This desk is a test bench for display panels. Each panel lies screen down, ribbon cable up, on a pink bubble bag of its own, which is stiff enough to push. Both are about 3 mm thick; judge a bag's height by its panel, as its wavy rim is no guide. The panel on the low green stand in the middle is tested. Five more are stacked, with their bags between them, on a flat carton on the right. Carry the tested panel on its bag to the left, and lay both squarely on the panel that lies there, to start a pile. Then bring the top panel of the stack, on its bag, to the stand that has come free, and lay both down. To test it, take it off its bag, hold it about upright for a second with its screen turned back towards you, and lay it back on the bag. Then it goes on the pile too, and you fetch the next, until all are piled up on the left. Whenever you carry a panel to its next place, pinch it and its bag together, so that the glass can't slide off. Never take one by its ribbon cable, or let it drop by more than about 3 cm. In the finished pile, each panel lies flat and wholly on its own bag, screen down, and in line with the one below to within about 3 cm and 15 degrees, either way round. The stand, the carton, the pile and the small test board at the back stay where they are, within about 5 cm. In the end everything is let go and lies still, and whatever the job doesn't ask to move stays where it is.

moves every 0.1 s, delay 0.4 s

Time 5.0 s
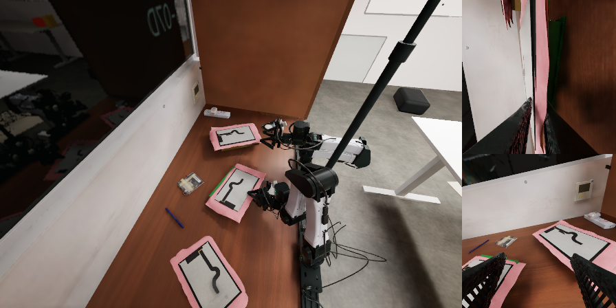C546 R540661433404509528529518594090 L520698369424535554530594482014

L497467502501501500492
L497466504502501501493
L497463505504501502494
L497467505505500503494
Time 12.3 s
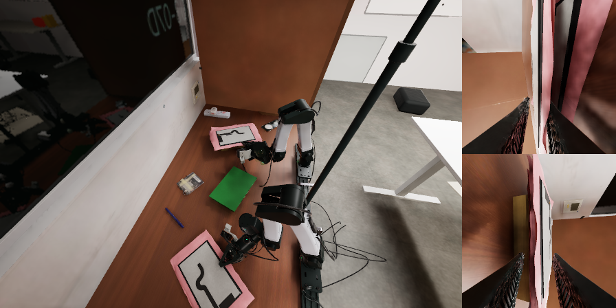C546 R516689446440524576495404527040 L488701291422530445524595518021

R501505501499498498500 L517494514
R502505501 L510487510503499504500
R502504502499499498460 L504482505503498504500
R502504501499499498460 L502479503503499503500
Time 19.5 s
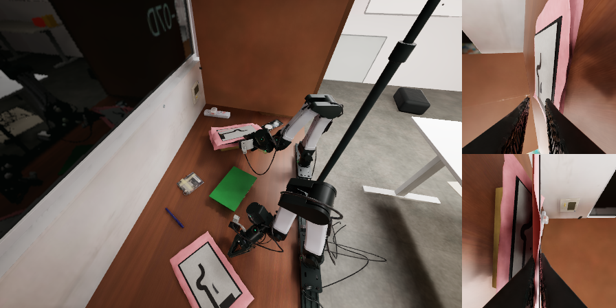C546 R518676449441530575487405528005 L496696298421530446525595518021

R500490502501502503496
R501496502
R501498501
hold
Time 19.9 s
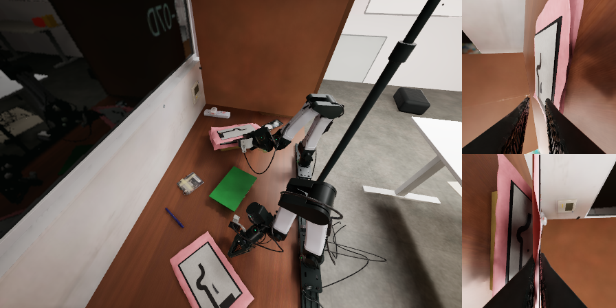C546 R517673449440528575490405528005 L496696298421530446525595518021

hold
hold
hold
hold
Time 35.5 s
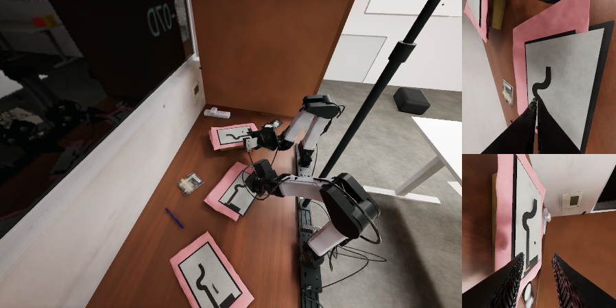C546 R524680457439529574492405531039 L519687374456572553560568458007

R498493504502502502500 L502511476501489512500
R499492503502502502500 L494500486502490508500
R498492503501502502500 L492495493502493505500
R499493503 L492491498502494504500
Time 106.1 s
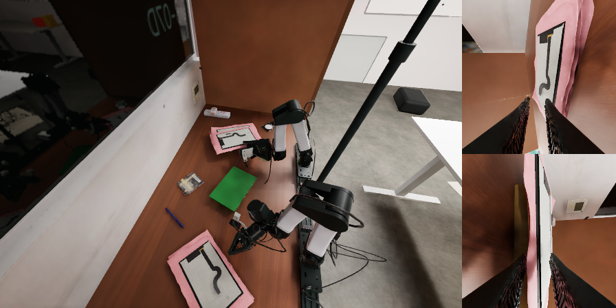C546 R518693452436526573493404527032 L497691299421531447523595520020

R498501500500498498468
R499498501500498498489
R500498500499498498490
R500487501499498499491
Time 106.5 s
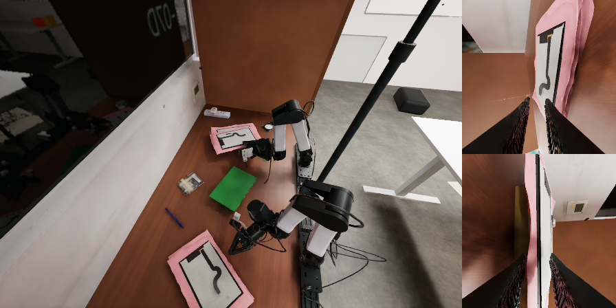C546 R518693452435526572492404527022 L497691299421531447523595520020

R500479501
R499470502
R499466503
R498464503
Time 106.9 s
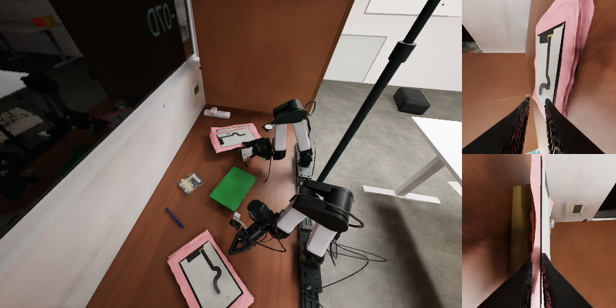C546 R517692452435525572491404526010 L497691299421531447523595520020

R496462503500499504493
R496467501500500504494
R496469501501500505495
R495473502501501506495
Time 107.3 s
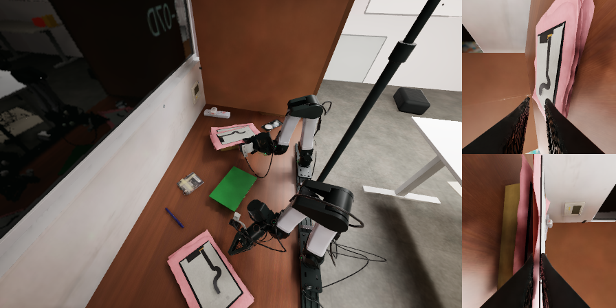C546 R518684453436529571487405527007 L497691299421531447523595520020

R495479502501501506495
R496484502501501505495
R497485502501501504496
R497485502501501504496
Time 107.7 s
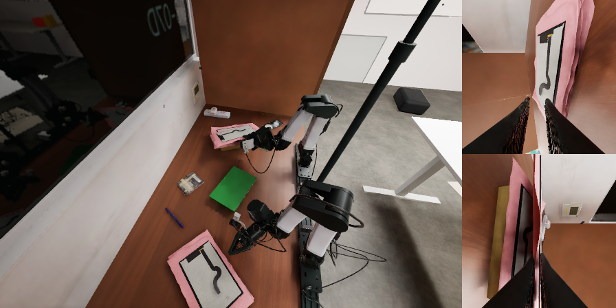C546 R518678453435530570485405528006 L497691299421531447523595520020

R497485502501501505496
R497486502501501505496
R499492501
R500495501
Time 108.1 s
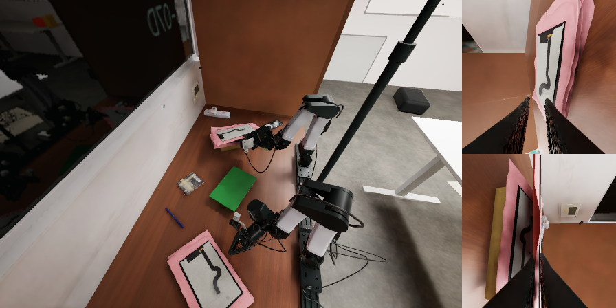C546 R517677453435530570486405528005 L497691299421531447523595520020

R500496501
R500497501
hold
hold
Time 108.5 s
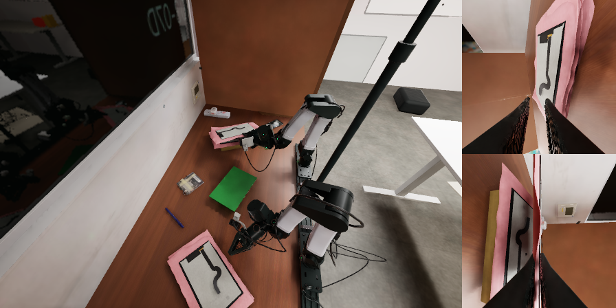C546 R516675453434528570489404527005 L497691299421531447523595520020

hold
hold
hold
hold
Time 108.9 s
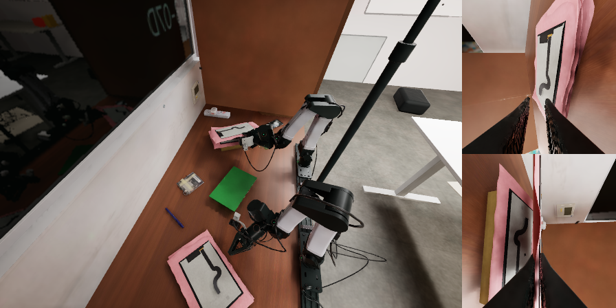C546 R516674453434527570490404527005 L497691299421531447523595520020

hold
R499500496500499500496
R497500492500498499496
R491497474499493499496
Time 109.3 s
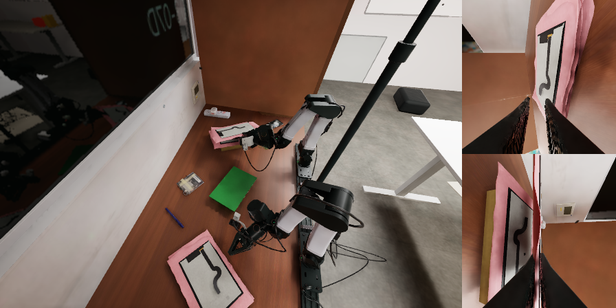C546 R516674454434527571490404527005 L497691299421531447523595520020

R485496455498488499496
R483494431497482499496
R484494419495480499496
R492495411495479500496
R498496410494480500496
R508500411494480499496
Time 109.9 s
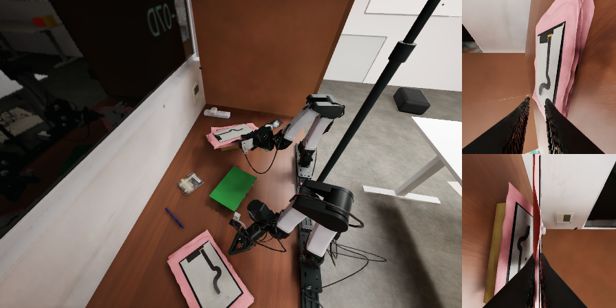C546 R513673444429528564485404525005 L497691299421531447523595520020

R515502413494481500496
R522506420493482500496
R526512426494484499496
R523523448496489498496
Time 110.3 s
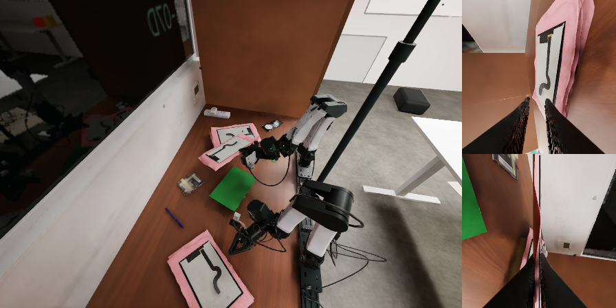C546 R510671412415532540475406522005 L497691299421531447523595520020

R518531465498493497496
R511532486499498498496
R509532497501500497496
R508528505503501496496
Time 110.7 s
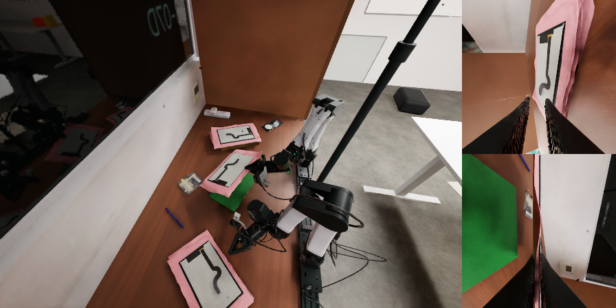C546 R516671383407534516470407521005 L497691299421531447523595520020

R509526507504501495496
R509521507503501496496
R509519506503501496496
R509520507504501496496
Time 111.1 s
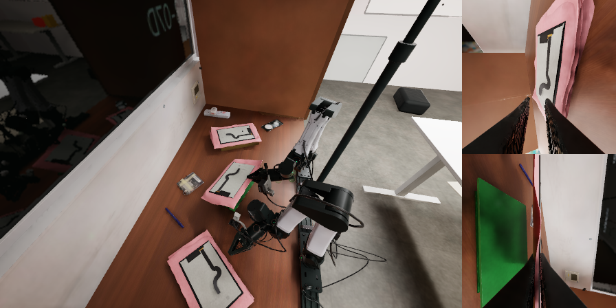C546 R518676375406532510471407523005 L497691299421531447523595520020

R509520506504500496496
R507516505503500496496
R504508503
R501503501
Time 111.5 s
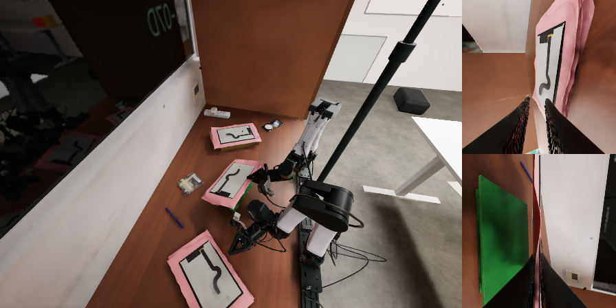C546 R518677376406533511470407524005 L497691299421531447523595520020

R501502501
R501502501
R501502500
hold
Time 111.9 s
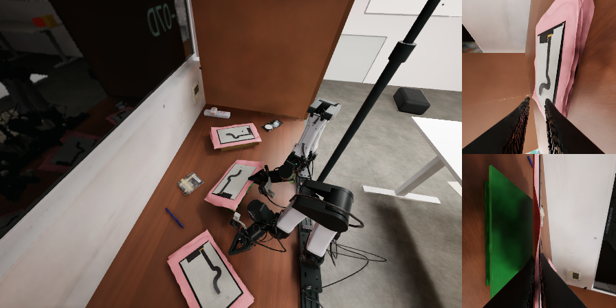C546 R520681377407535512468408522005 L497691299421531447523595520020

hold
hold
hold
R500503500
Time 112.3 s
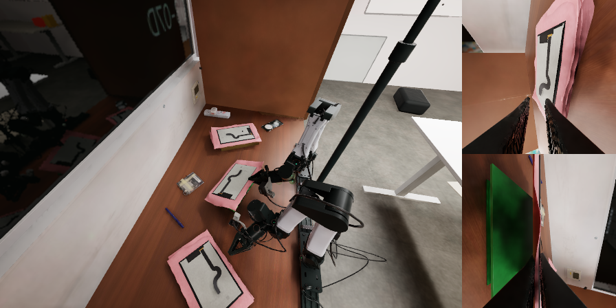C546 R520681377407536512467408521005 L497691299421531447523595520020

R500506500
R500511499500500500519
R501513498500500500519
R504520497500500500513
R507525497
R507529498
R506528499
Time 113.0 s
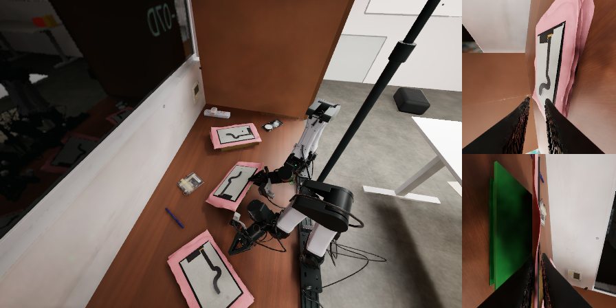C546 R520684377407536512467408521016 L497691299421531447523595520020

R504520500 L499500500
R503512501
R507505497 L493498510500504496500
R511505494 L486495520501508493500
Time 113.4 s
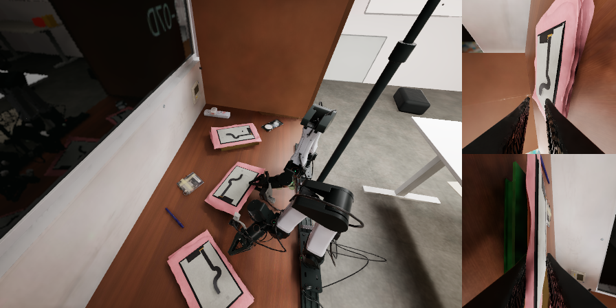C546 R522692376407536511467408520023 L497691299421531447523595520020

R518506490498500499500 L474490544504516487500
R522507489498501497500 L465484565508523484500
R520503488493502495500 L462482583511529480500
R514494485487504494500 L465484591512532477500
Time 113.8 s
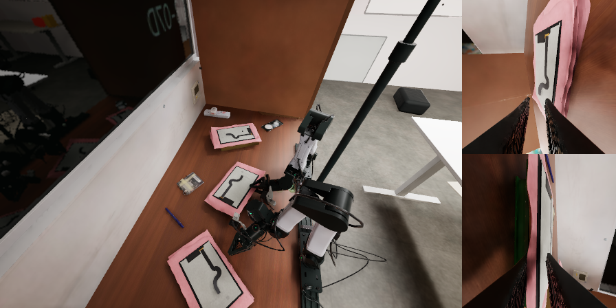C546 R524696375407536511467408520023 L496692300422533447528594518020

R505482484483504498500 L474490596512535475479
R500478484482503501500 L482498597511536472479
R501473493486502501477 L494507596510537469495
R504468500490501500477 L500509596510537469500
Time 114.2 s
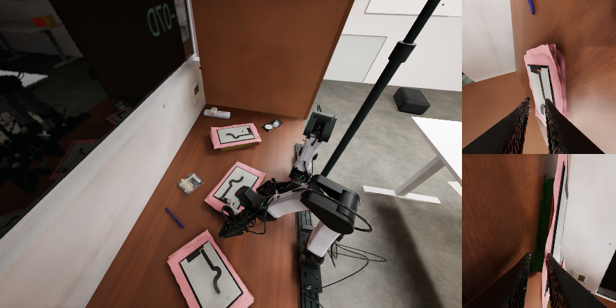C546 R533702374411544513457411512023 L486689318423552463552585511020

R500466510491502498495 L508510595511537469500
R496470519492503495500 L514511593511537469500
R494485538494507489500 L522514589511537469500
R493497552494509485500 L527515587511537469500
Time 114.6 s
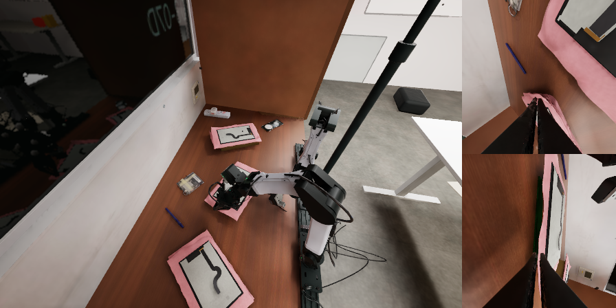C546 R535696374413547513456413521003 L479687346435576492576564496000

R498512552495508484500 L529515576511534472500
R504523545496505484500 L529514567511531474500
R507523526498501486500 L524509546510523481500
R507517511499498490500 L517505532509516487500
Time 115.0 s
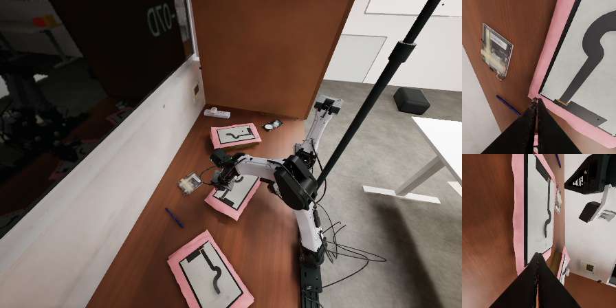C546 R534687384417552518454416529000 L482691373465593513588537471000

R503508500498496495500 L512500517507510492500
R502504499498497497500 L509499511505507495500
R501502499498498498500 L508500507503505496500
R500500499498498499500 L507501505503504496500
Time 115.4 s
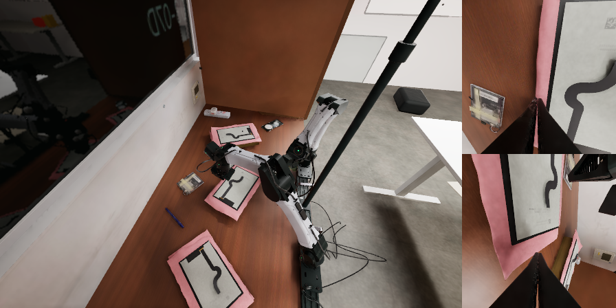C546 R535692400427563526447424537000 L488696391493597524585519451000

R500501499498498499500 L507502505502504496500
L507503504502504496500
L505502503502503497500
L504501502
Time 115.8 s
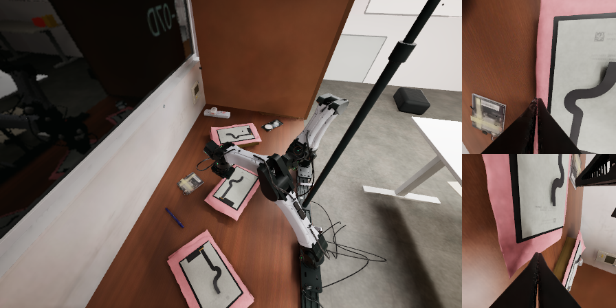C546 R536694400428565524444425536000 L489695393497596527583518448000

L502501501
hold
hold
hold
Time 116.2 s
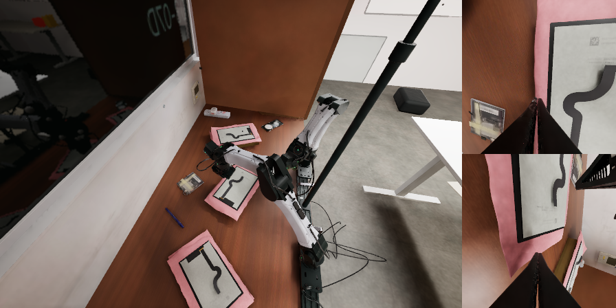C546 R536694400429566523443426536000 L490695394500596529582517446000

hold
hold
R499501501 L500501499
R499503501 L500503500
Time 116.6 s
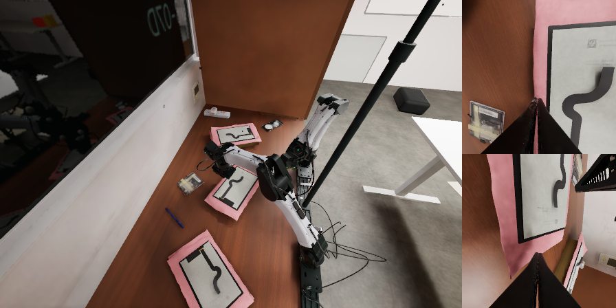C546 R536694400429566522443426536000 L490696395501595530582516445000

R498509503 L501509499
R497516504 L501515499499499500500
R499521506502499497500 L502517499
R501521506503499496500 L505519496
R502515504503498496500 L505516496497499499500
R502510502502498496500 L504512496
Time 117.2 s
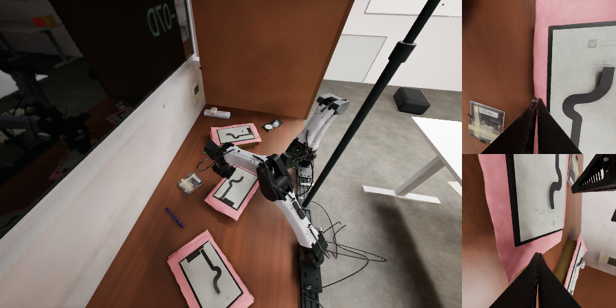C546 R534694400427565521446426539000 L490696395500595531582517445000

R502506500502499497500 L505510496
R502506500501499497500 L506509494
R502506500 L511508490
R502506500 L515505487
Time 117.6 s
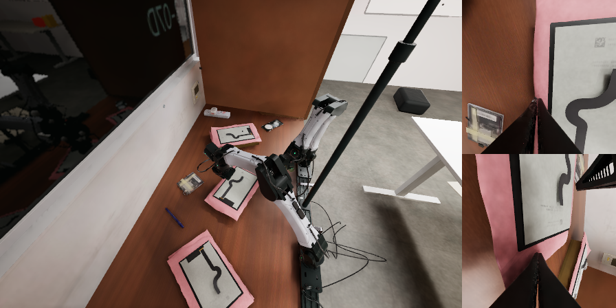C546 R533699401427565522445426538000 L490698395500595531582517445000

R502505501 L522504482
R502505501 L529504478497498498500
R502504501 L531504477496498498500
R502504501 L530504478496498497500
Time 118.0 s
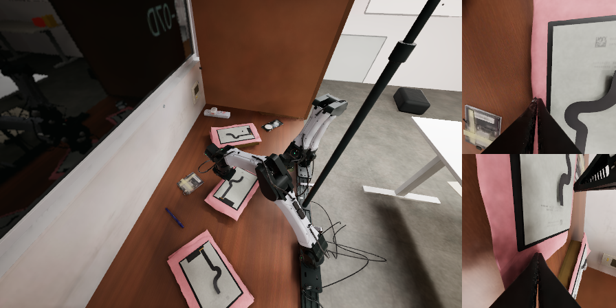C546 R533699401427565522444426537000 L491699395500595532582519445000

R502504500 L524505482496498498500
R502504500 L518504485496498498500
R502504500 L514504488496499498500
R502504500 L512504489497499498500
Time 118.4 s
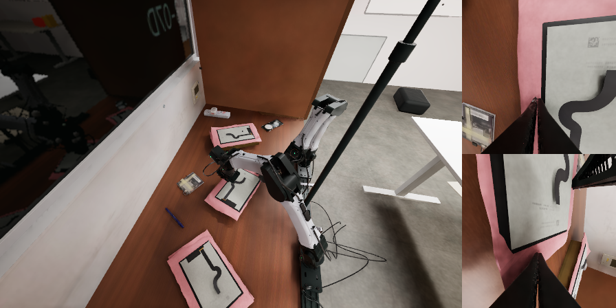C546 R533699401427565522444426537000 L496699392498594533581520446000

R502504501 L511503490497499498500
R502504500 L511503490497499498500
R502504500 L511503490497499498500
R502504500 L511503490497499498500
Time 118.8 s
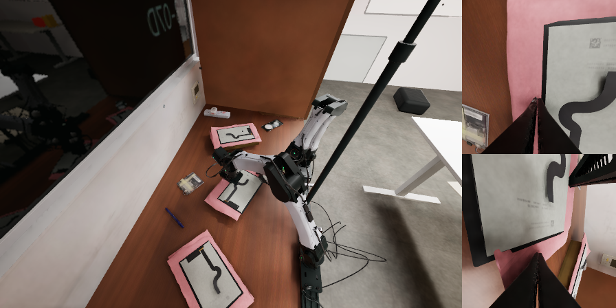C546 R533699401427565522444426537000 L498699390499595533582520446000

R502504500 L509503491497499498500
R502504500 L506503494497499499500
R502504501 L504503496
R502504500 L503503497
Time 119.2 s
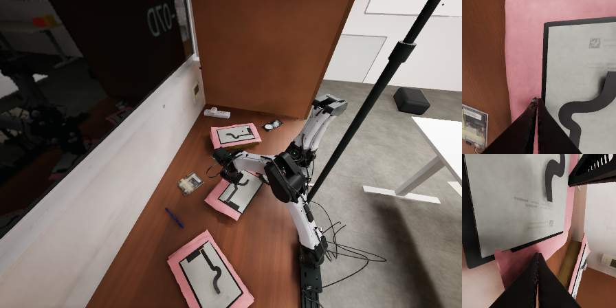C546 R533699401427565522444426537000 L499699389499595532582519446000

R502504500 L502502497
R502504500 L502502497
R502504501 L501502498
R502504500 L501502498
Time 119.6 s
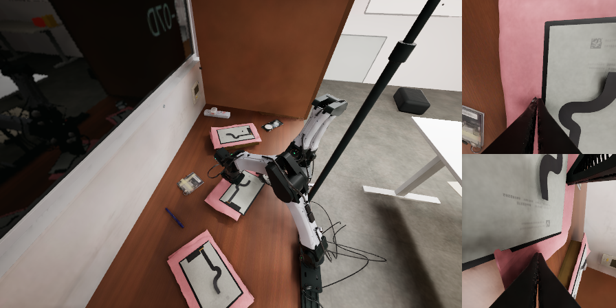C546 R533699402427565522444426536000 L501699388499595531582518446000

R502504500 L500502498
R502504501 L500502499
R502504501 L500502499
R502500500 L496502502
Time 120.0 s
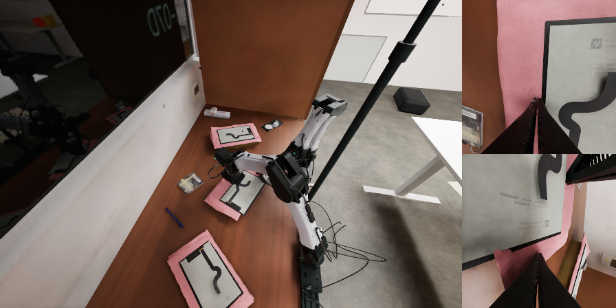C546 R533699402427565522444426536000 L501699388499595530582518446000

R502496500 L491502505
R502488502 L484502510
R502480503 L476502518
R503479510499501502500 L471499521503500503500
R500478516498502506500 L469496522505500504500
R495478533501506509500 L473485519506500507500
R495482548506509508500 L480475513507500508500
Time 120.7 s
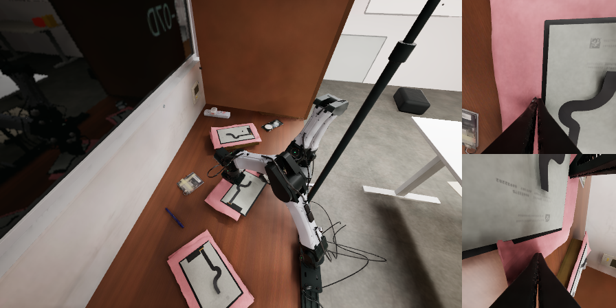C546 R536699403430568523440427535000 L502700387503596526583512445000

R486481558510513509500 L492465504510499514500
R477478561513515510500 L501455495513498520500
R476480565515517509540 L514449485515498526500
R480486567516518507540 L520448483517497530500
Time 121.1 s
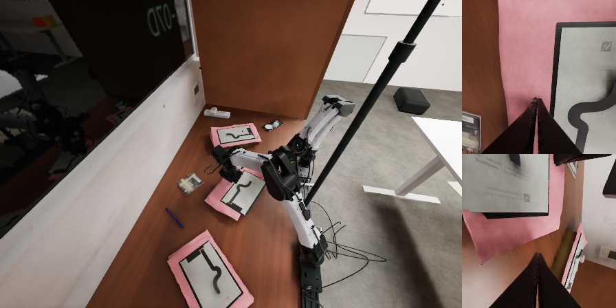C546 R536693412429564527447425540000 L500699389505597525583510445000

R485487571516519507523 L524457480517497531500
R490489574516520506500 L525468476515495530500
R497492568515518505500 L524479474514494530500
R499493560513516504500 L523485473514494530500
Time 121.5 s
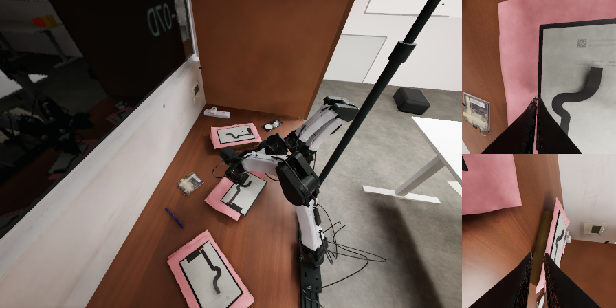C546 R527686433427549548469414541028 L505693384488593534580529447000

R498493540509510502500 L523491473515493530534
R496493524506506502500 L522496472515492530534
R493490511504502503500 L520502473514492528519
R493490506502501503500 L517506473512491526500
